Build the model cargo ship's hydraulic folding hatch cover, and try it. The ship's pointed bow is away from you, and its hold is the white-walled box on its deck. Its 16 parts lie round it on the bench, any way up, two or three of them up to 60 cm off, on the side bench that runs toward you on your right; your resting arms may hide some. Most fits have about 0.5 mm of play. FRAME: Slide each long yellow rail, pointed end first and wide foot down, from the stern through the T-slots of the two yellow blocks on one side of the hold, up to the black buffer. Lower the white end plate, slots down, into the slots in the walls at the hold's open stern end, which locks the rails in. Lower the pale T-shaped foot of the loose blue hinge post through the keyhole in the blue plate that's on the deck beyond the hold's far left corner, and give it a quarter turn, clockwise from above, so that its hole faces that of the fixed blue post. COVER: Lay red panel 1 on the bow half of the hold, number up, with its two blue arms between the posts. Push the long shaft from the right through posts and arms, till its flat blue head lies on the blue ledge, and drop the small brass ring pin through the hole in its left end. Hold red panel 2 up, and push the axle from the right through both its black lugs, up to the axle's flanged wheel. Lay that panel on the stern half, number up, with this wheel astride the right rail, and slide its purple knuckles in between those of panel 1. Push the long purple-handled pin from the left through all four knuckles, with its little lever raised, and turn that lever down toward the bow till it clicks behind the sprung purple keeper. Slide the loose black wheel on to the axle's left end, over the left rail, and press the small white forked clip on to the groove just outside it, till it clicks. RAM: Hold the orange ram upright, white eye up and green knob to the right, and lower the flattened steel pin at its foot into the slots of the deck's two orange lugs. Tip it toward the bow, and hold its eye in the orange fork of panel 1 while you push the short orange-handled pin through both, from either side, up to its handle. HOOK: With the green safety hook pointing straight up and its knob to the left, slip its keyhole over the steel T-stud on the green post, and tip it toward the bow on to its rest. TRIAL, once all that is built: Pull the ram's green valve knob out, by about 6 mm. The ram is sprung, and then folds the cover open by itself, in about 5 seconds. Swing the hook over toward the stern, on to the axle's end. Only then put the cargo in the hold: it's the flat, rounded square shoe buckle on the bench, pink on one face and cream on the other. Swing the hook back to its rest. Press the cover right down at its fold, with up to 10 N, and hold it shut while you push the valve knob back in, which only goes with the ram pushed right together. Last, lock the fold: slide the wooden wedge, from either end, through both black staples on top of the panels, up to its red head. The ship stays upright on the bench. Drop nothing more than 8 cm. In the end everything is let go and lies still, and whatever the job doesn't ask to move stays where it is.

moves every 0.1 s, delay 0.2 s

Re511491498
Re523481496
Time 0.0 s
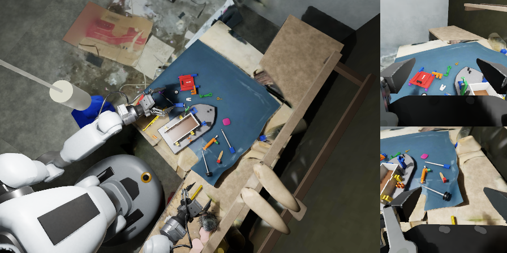C583 R511726211557558558570502429099e451683079 L474726316585524546548498412099e337723231

Re528476497
Re528476498
Re527476500
Re527476501
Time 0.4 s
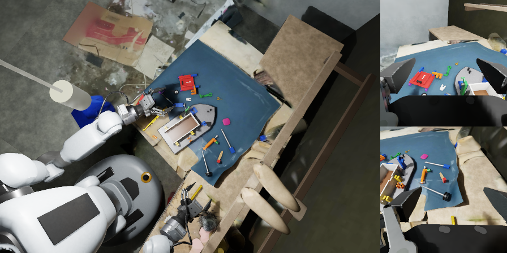C583 R511726211557558558570502429099e460676078 L474726316585524546548498412099e337723231

Re526475503
Re526475505
Re525475506
Re525474508
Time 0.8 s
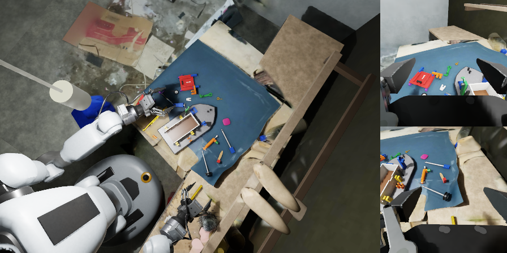C583 R511726212557558558570502429099e470666079 L474726316585524546548498412099e337723231

Re524474509
Re523474510
Re523474512
Re522474513
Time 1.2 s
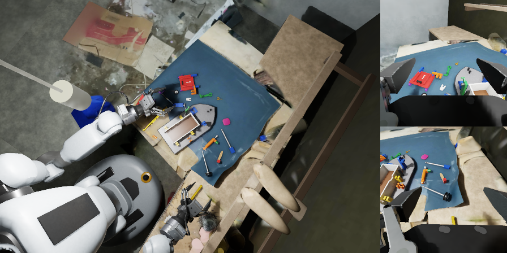C583 R511726212557558558570502429099e480655083 L474726316585524546548498412099e337723231

Re521474515
R500501498e520474516
R500502498e519474518
Re519475519
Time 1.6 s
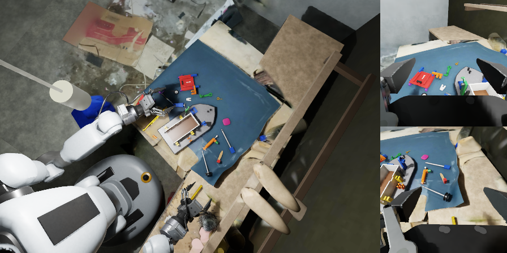C583 R511726212557558558570502429099e489645089 L474726316585524546548498412099e337723231

Re518475521
Re512482515
hold
hold
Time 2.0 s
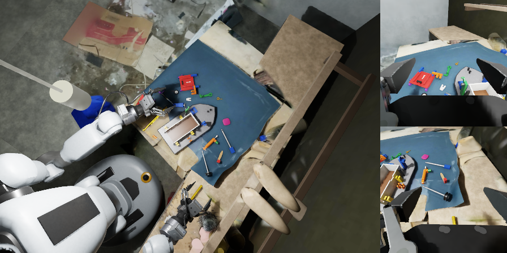C583 R511726212557558558571502429099e495637095 L474726316585524546548498412099e337723231

hold
hold
R489497510499498500500 L490509494496497505500
R478494519499496500500 L480518488492495511500
R480494517500496501500 L486509490495497507500e486496507
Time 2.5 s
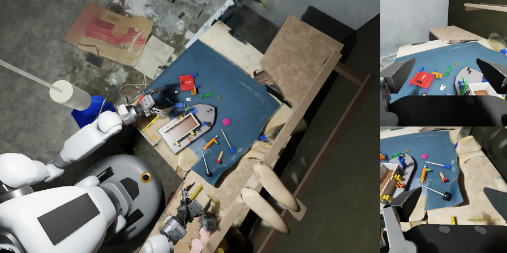C583 R510726212557558557570501429099e497635098 L472728316584529547550497413099e336723231

R481500516500496501500 L490508493496497505460e484495514
R478502522499495501500 L486520492495496509460
R472503527499494501500 L485523488493496510460
R473502528499494500500 L485522489493496509460e480492530
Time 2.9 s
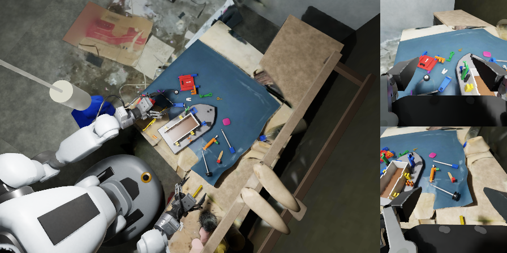C583 R502725220553560560575501434099e503636109 L465735312576543548555496417069e331721235

R472505527499494501500 L485522490493495509468e466482566
R475504527499495501500 L484523492495496511481
R476505526499495501500 L487521490494497510494
R475505528500495501500 L486523490493496509500
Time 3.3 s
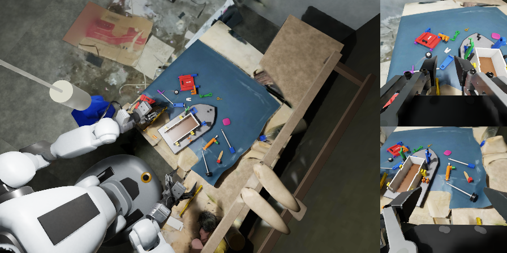C583 R491727231548561563580500440099e510639126 L458745308565558548562495422026e325717247

R476506527499495501500 L486522492494496509500
R478509527499495500500 L485526490493496511500e504490532
R482510524499495500500 L486524493494496511500e506492529
R485511519499496500500 L488520495495496509500
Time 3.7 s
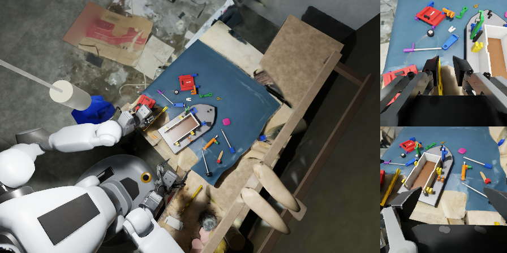C583 R481729242543562566584500446099e512644141 L451756303553572544567496426026e324713260

R491506512 L493513497497498505500
R496503504 L496511498498498504500e504496513
L495513497497498504500e505494517
L495512499497498504500
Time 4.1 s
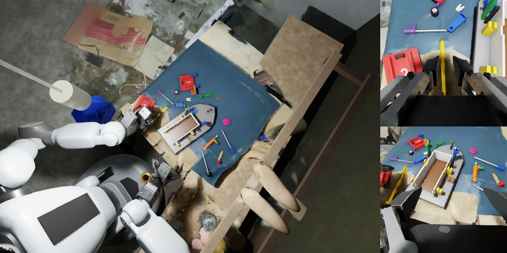C583 R477732247540563566586500448099e512647149 L447762300544580542571498430026e326712266

L496510499498498504500
L498507499498499503500e505493517
L498507499498499502500e503489524
L496506503500499503500
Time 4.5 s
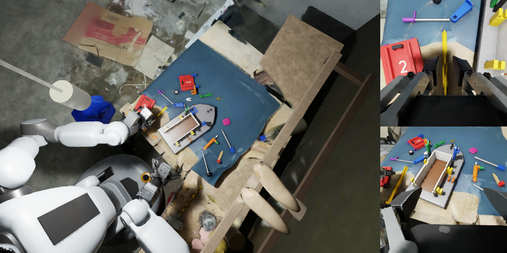C583 R477732247540563567586500448099e512647150 L445766298539583539572498431026e328711270

L497507498498499503500
L498506499498499502500e505492517
L499503500e503490517
L499500503
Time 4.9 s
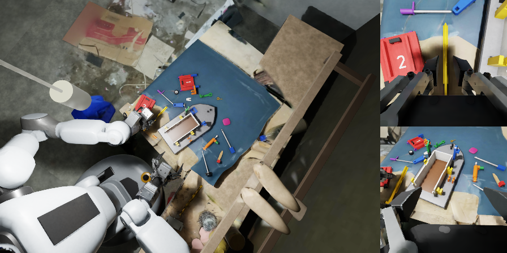C583 R477732247540563567586500448099e512647150 L444769298536586537574499432026e329708275

hold
hold
hold
hold
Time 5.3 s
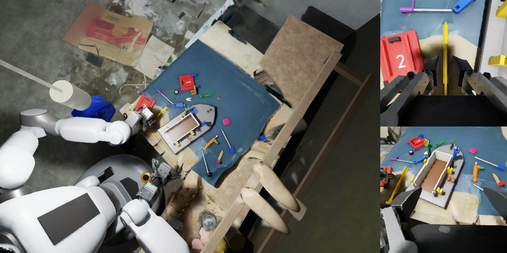C583 R477732247540563567586500448099e512647150 L444769299535585538574500432026e330706279

L500503501
L500506501
L501506501e502490516
L501506501e503486521
L501506503
L501505501
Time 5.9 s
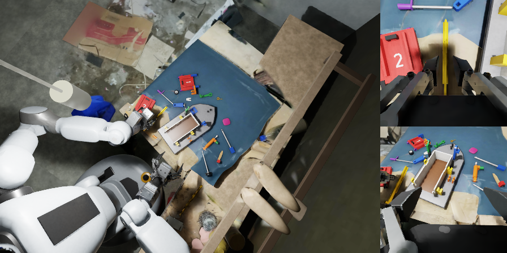C583 R477732247540563567586500449099e512647150 L444771299535585538574500433026e330704282

L501505501e502492511
L502506502500499499500e503491513
L501505502
L501506501
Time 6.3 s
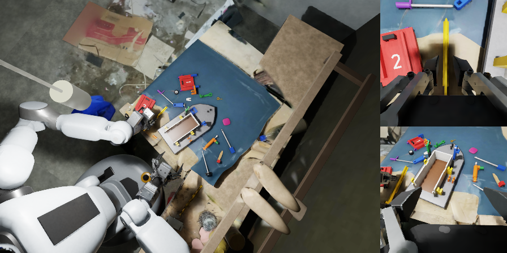C583 R477732247540563567586500448099e512647150 L445773300535585538574499433026e331702286

L502506502
L502505502e502494508
L503504502e503493510
L502505504
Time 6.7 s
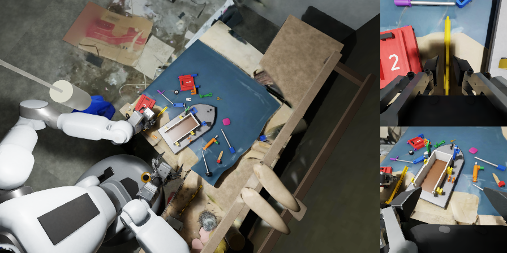C583 R477732247540563567586500448099e512647150 L445776300535585538575499433026e332701287

L502505502
L502505502
L504505502
L503505502e503496506
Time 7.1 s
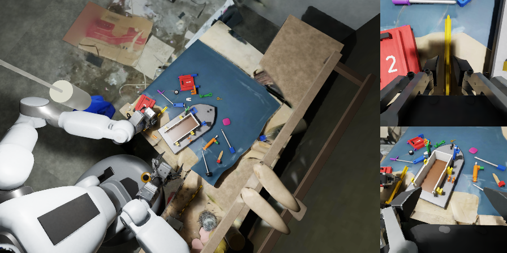C583 R477732247540563567586500449099e512647150 L445777301535585538574500433026e333699289

L502502501500500499475e502495506
L500500501500501500475
L500500500500501500485
hold
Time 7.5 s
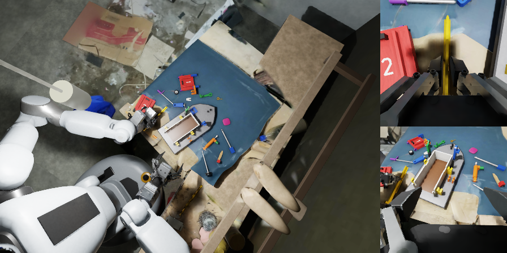C583 R477732247540563567586500449099e512647150 L446779302535585538574499433005e334699291

hold
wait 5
L499486499
L498472498500501500496
L497465484500504500496
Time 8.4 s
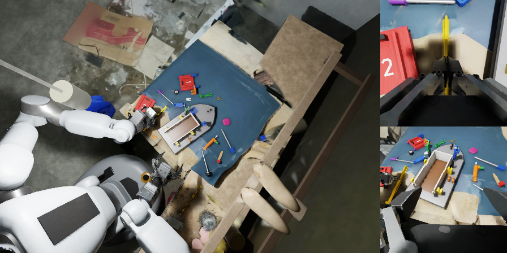C583 R477732247540563567586500449099e512647150 L445777301535586538574499433005e333698291

L495465469500506500496
L494475461500506499496
L493484462500505499496e498497502
L493490467500505500496e501497503
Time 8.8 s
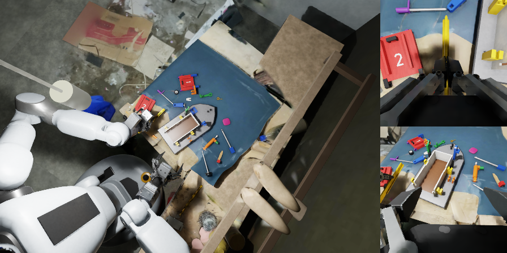C583 R477732247540563567586500449099e512647150 L443765292538585536570500428005e332696293

L495491470500505500496
L496493472500504500496
L497496473500503500496
L497496478500503500496
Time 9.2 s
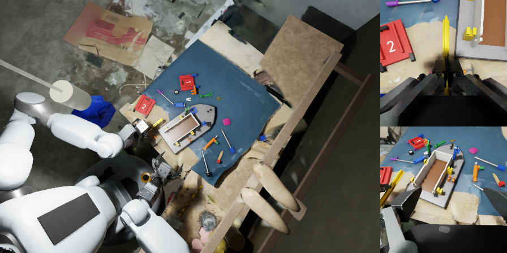C583 R477732247540563567586500449099e512647150 L441762279539586534565500424005e331696292

L498498487
L500502492e505500502
L502506492500501501496e507501502
L503506494
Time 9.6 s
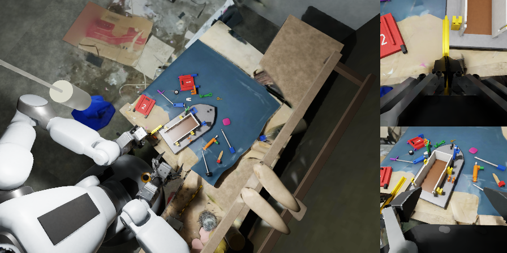C583 R477732247540563567586500449099e512647150 L440762273540586532563500422005e332697291

L502505496501501500496
L501505496501502500496
L501506494
L502506495
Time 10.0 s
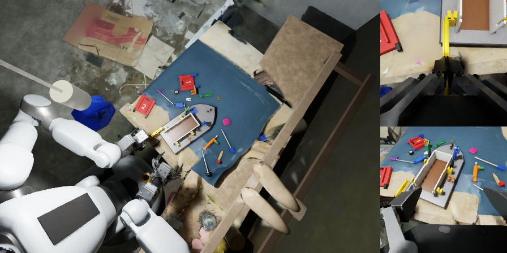C583 R477732247540563567586500448099e512647150 L441764271541586532561501421005e334698291

L501505495
L500503497
L500502499e501498503
Le501497503
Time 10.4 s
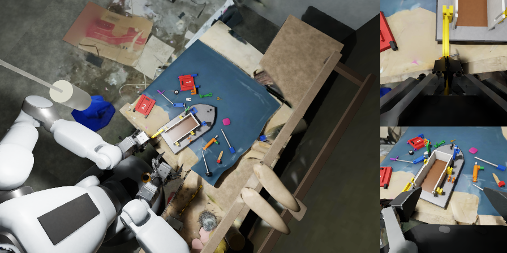C583 R477732247540563567586500449099e512647150 L441765269541586532560501420005e334699290

hold
hold
hold
L502499502499501500496
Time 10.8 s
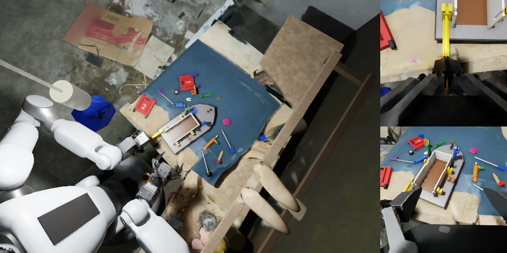C583 R477732247540563567586500449099e512647150 L441766269541586532560501420005e335698291

L504499503
L506498506499501499496
L506499504
L503499504
hold
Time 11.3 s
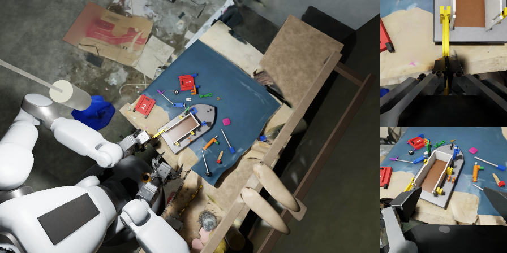C583 R477732247540563567586500449099e512647150 L443765270542586529559499419005e335698292

hold
hold
L502499500
L502499501
L502500502
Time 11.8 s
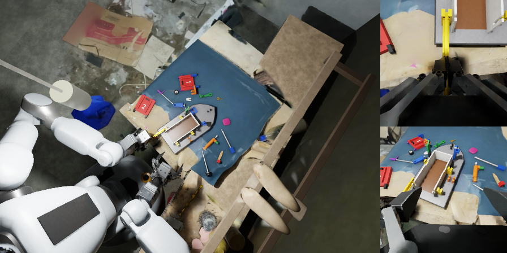C583 R477732247540563567586500449099e512647150 L443765270542586529559499419005e335697292

L502500502
L503500501
L500500500
L500500500
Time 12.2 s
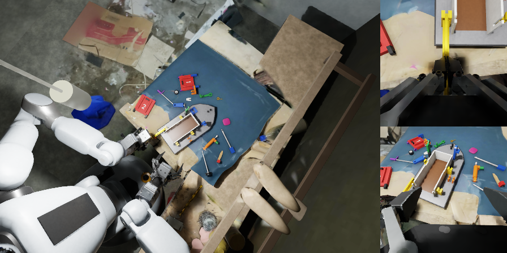C583 R477732247540563567586500449099e512647150 L443765271542586529559499419005e335697292

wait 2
L497500499
L495500498
L495501498
L497501499
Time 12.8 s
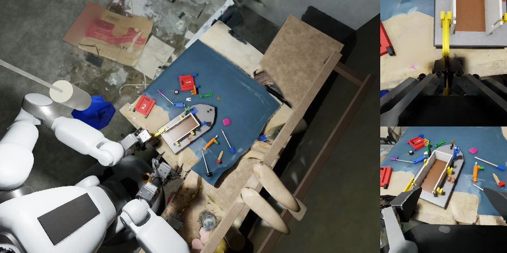C583 R477732247540563567586500449099e512647150 L443765270542586529559498419005e335698292

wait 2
L500500500
L501500501
L502500502
L502500503
L503499503
L504499502
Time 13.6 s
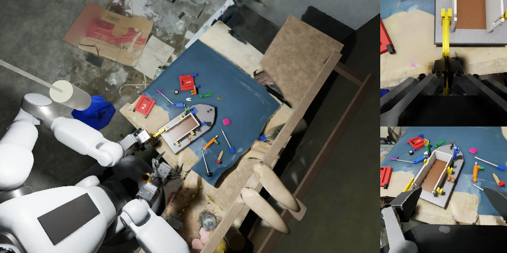C583 R477732247540563567586500449099e512647150 L443766271542586529559499419005e335697293

L504500502e506497506
L504500502e506496507
L503500503
L501500501
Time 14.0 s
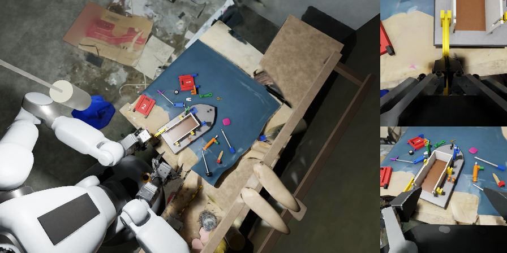C583 R477732247540563567586500448099e512647150 L444765271542586529559499419005e336697293

hold
hold
L502500503
L505500505
L505500505
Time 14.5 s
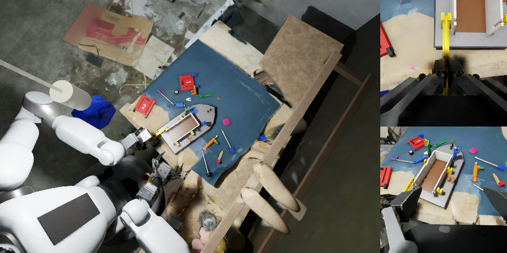C583 R477732247540563567586500449099e512647150 L444765271542586529559499419005e337696294

L506500505
L506500505
L506500505
L506500505e507497506
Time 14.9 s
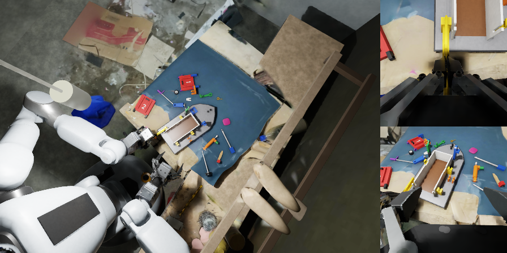C583 R477732247540563567586500449099e512647150 L447765273542586529559499419005e338696295

L506500505e508496507
L505500505
L505500504
L506500505
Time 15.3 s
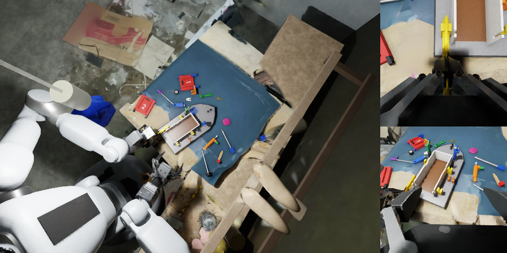C583 R477732247540563567586500449099e512647150 L449765274542586529559499419005e340696296

L506500505
L506500505
L506500505e508496506
L506500505e508495507
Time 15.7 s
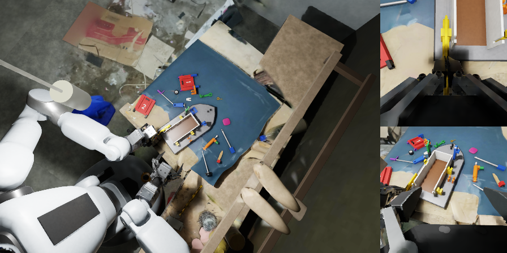C583 R477732247540563567586500449099e512647150 L451765276542586529559499419005e342695297

L505500505
L505500505
L505500505
L506500505
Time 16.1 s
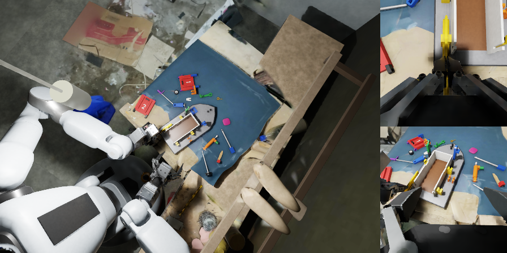C583 R477732247540563567586500449099e512647150 L453765277542586529559499419005e344694298

L506500505
L506500505e507495506
L506500505e508494507
L506500506
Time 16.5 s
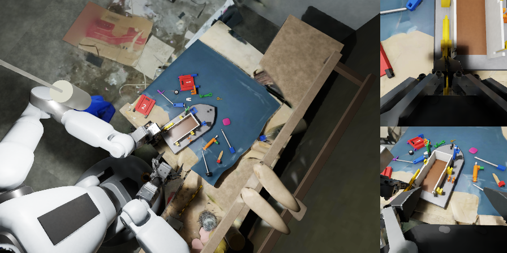C583 R477732247540563567586500449099e512647150 L455765279542586529559499419005e346694299

L505500504
L505500504
L506500505
L506500505
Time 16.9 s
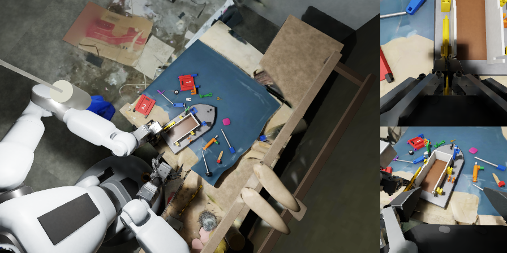C583 R477732247540563567586500449099e512647150 L457765280542586529559499419005e348693301

L506500505e507495505
L506500505e508494506
L505500505
L505500505
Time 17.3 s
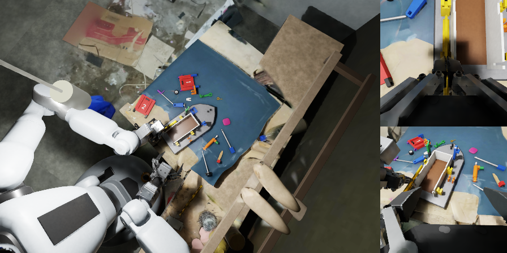C583 R477732247540563567586500448099e512647150 L459765282542586529559499419005e350692301

L506500505
L505500505
L505500505
L506500505e508495505
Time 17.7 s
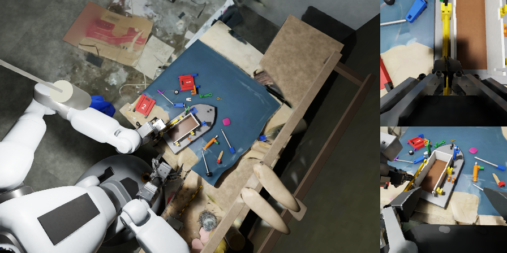C583 R477732247540563567586500449099e512647150 L461765283542586529559499419005e352691303

L505500504e507494506
L503500503
L502501502
L503500503
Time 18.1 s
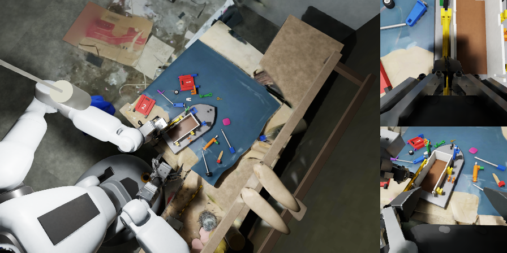C583 R477732247540563567586500448099e512647150 L463765285542586529559499419005e353690304

L503500503
L503500503
L503500503e505495504
L504500504e506494505
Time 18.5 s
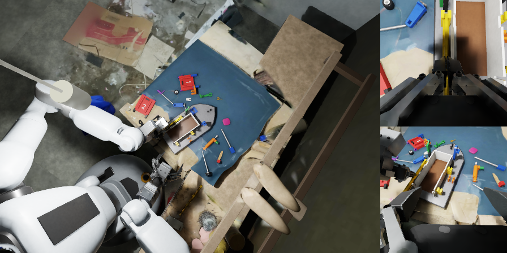C583 R477732247540563567586500448099e512647150 L464765285542586529559499419005e354690304

L505500505
L507500506
L507500506
L505500505
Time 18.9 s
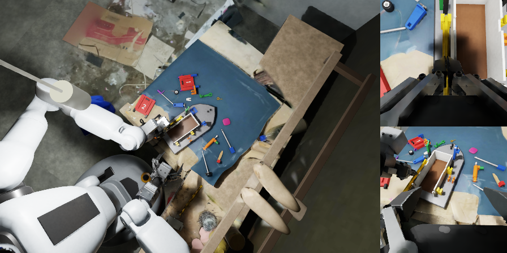C583 R477732247540563567586500449099e512647150 L465765287542586529559499419005e356688305

L505500505
L506500505
L506500505e507495504
L506500505e507494505
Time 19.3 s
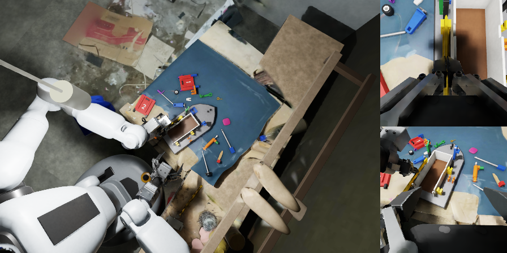C583 R477732247540563567586500448099e512647150 L468765288542586529559499419005e357688305

L506500505
L505500505
L504500504
L504500504
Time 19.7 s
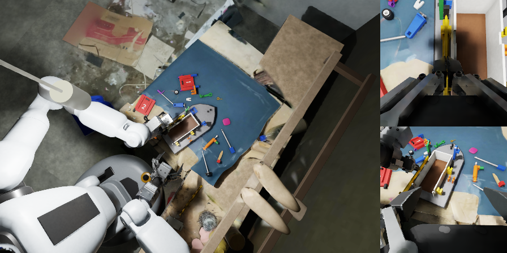C583 R477732247540563567586500449099e512647150 L470765290542586529559499419005e359687306

L503500503
L501500502
hold
hold
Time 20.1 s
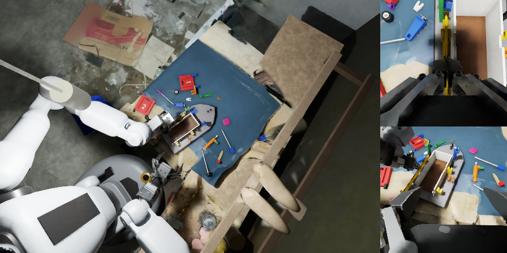C583 R477732247540563567586500449099e512647150 L470765290542586529559499419005e360687306

L500501500500500501514
L499501499500500501507
hold
hold
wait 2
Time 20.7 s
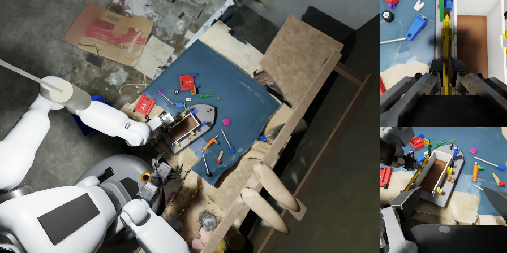C583 R477732247540563567586500449099e512646148 L470765291541586529559499419012e360687306

R505503486497501503460 L495490495
R510506472494501505460 L490479492
R509504476495501504460 L493480494
R507507477495501503460 L496484500500505497540
R509511472494501504468 L493486505501509496540
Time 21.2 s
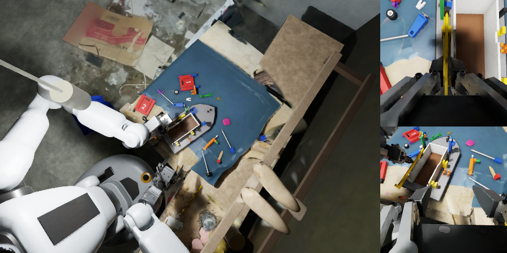C583 R480734240538569562585501447058e512643140 L468759288541586529559499419012e357684307

R512514467493502505481 L491484509502509495537
R508509479496501503493 L495489503501507497518e485480509
R508509479496501503500 L494492506501507497507e484477508
R509513473494501505500 L493490509501510495500
